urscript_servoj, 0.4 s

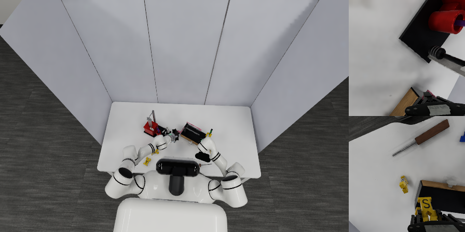R joints 28 116 -115 -100 4 96 241, 382 -189 149, 44 -15 -89, 28 96 -2, 36. L joints -48 -119 134 51 -15 -31 -170, 469 13 60, 57 -30 -77, 82 30 49, 0. Camera -151 -2 1458, 48 3 -88, 7 -100 0
servoj([0.4874, 2.0269, -2.0115, -1.7409, 0.0708, 1.6756, 4.2030]) # right
rq_move(106) # right
servoj([-0.8336, -2.0700, 2.3328, 0.8856, -0.2562, -0.5479, -2.9686]) # left
rq_move(255) # left

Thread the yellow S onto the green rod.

servoj([0.5509, 2.1136, -2.0503, -1.6124, -0.0803, 1.6839, 4.4394]) # right
rq_move(156) # right
